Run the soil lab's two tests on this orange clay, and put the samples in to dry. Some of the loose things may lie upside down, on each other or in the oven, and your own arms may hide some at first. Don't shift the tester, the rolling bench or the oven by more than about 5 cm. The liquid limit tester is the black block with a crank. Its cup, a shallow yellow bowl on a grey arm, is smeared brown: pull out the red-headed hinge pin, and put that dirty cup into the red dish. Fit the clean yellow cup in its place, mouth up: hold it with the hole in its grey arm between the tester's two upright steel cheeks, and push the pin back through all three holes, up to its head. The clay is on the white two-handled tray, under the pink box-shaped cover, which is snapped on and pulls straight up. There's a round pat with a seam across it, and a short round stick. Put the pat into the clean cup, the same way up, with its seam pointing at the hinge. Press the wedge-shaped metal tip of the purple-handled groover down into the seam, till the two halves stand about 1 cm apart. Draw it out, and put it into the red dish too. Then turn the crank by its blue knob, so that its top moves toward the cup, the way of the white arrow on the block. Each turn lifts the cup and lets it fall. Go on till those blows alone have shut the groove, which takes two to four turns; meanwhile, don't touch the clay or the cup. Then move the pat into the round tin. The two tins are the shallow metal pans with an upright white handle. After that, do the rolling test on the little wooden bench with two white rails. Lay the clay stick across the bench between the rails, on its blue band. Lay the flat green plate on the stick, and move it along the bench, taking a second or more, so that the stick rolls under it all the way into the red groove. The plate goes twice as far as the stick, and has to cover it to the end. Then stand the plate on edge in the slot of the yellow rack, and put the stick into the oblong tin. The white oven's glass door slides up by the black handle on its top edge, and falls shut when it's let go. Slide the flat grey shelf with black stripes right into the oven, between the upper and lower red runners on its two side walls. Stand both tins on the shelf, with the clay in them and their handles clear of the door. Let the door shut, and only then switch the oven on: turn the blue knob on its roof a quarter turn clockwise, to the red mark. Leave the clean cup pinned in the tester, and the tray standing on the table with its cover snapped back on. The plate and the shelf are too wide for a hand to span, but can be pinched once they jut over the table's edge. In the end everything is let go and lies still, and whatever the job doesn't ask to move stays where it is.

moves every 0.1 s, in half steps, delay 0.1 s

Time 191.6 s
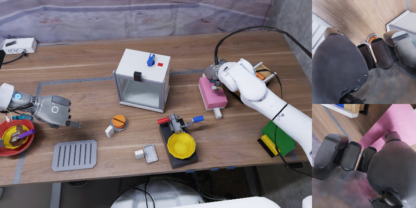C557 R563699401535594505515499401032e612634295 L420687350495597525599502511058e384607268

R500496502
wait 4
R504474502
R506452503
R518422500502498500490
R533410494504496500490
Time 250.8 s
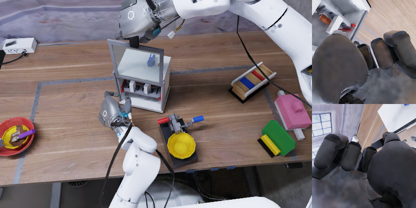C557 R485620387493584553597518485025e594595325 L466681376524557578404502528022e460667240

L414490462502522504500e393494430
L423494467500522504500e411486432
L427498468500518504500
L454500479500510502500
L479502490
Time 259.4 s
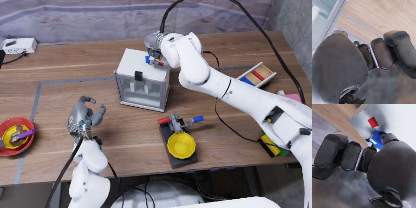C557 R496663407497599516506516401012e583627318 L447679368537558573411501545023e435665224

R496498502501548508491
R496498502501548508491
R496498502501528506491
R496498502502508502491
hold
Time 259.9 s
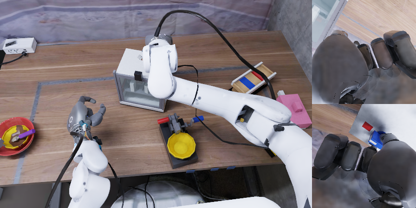C557 R496663407497598518471516406012e569626320 L447679368537558573411501545023e435665224

hold
hold
R498498502500500500526
R498498502500500500526
R498498502500498500517
hold
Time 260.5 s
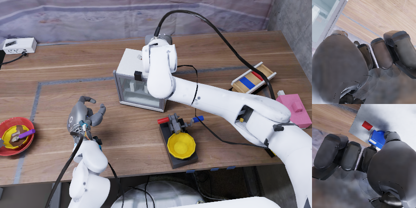C557 R496663407496598518471516406030e568626320 L447679368537558573411501545023e435665224

hold
hold
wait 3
R502484498
R502466496
R508446497
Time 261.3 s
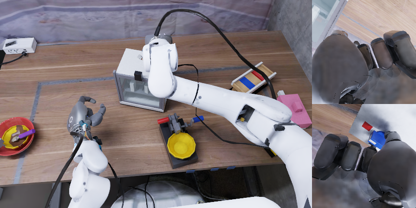C557 R496661406496599517472515405031e570626320 L447679368537558573411501545023e435665224

R515440496502496500500
R539450494502488500500
R557460490502482500500
R580472489502478500500
R584480485500472500500
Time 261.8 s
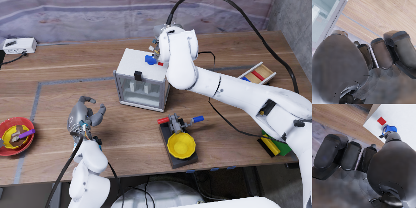C557 R505651404495598517482516403031e583621320 L447679368537558573411501545023e435665224

R590484486500474502500
R590484488502476502500e617482440
R584488489502476500500e603474439
R581488491502478500500
R571490492500482500500
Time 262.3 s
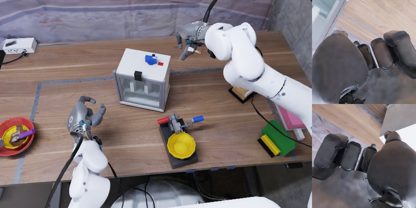C557 R525648401491598515505516401031e610619307 L447679368537558573411501545023e435665224

R565492495500486500500
R538494500500492500500
R520498502
hold
hold
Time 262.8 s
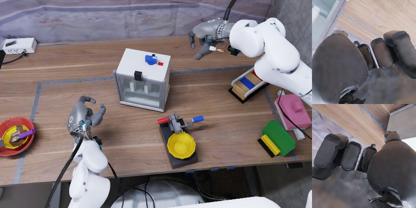C557 R535646400489598514514516402031e619616299 L447679368537558573411501545023e435665224

hold
hold
hold
hold
hold
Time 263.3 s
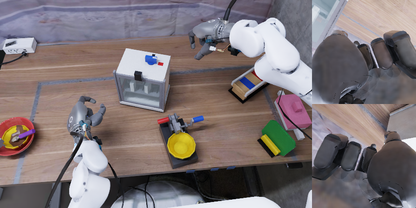C557 R535646399489598514514516402031e619616299 L447679368537558573411501545023e435665224

hold
hold
hold
hold
hold
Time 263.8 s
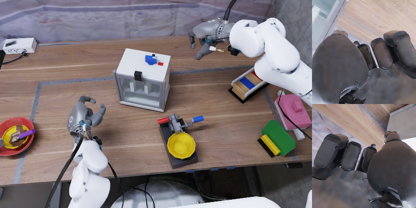C557 R535646399489598514514516402031e619616299 L447679368537558573411501545023e435665224

hold
hold
hold
hold
hold
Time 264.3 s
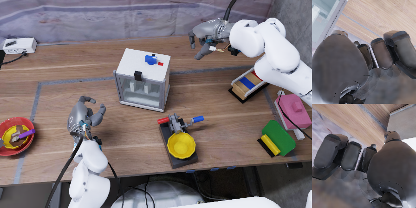C557 R535646399489598514514516402031e619616299 L447679368537558573411501545023e435665224

done
